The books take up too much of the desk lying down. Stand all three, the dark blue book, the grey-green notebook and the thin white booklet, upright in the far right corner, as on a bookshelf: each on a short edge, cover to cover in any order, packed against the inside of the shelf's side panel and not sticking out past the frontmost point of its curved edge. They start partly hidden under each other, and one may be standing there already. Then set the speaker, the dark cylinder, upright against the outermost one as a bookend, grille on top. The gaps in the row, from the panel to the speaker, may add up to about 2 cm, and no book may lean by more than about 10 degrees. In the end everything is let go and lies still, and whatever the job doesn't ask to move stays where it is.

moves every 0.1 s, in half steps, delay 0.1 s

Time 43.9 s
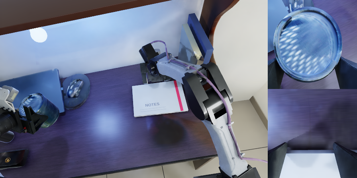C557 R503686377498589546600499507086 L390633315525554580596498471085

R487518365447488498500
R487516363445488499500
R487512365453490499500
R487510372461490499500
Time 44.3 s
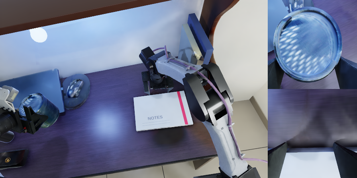C557 R504687360500598520600499507086 L390633315525554580596498471085

R490508378475490500500
R493506381484490500500
R494504406490492500500
R494504429492492498500
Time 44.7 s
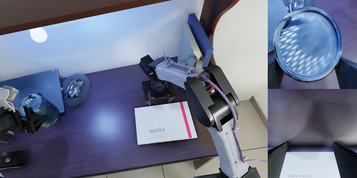C557 R504688345499600509600500509086 L390633315525554580596498471085

R495502453494494499500
R500500500500500500500
R500500500500500500500
hold
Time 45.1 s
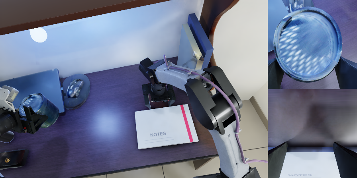C557 R504688342499600508600500509086 L390633315525554580596498471085

R494500499
R491488502
R491478504
R485446511
R479416518503496503500
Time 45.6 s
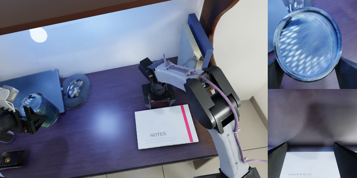C557 R505687341501600505600499509086 L390633315525554580596498471085

R458402523511480507500
R440404521514466510500
R424426498512440509500
R411446475508418508500
